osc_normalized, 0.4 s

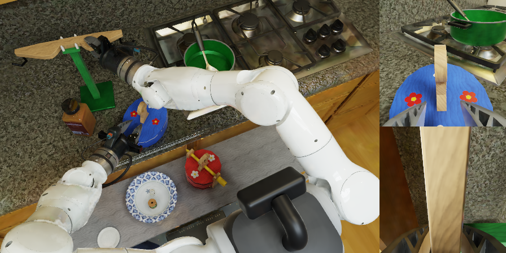R 709 205 308, 88 48 0, 0 0 -100, 19. L 496 163 111, 63 -68 -38, -73 -68 0, 34. Camera 1 194 977, 42 -20 -89, -43 -90 0

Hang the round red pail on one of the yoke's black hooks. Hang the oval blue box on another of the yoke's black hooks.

[0.003, -0.002, 0.005, 0.000, 0.000, 0.000, 0.13, 0.000, 0.000, 0.000, 0.000, 0.000, 0.000, 0.19]
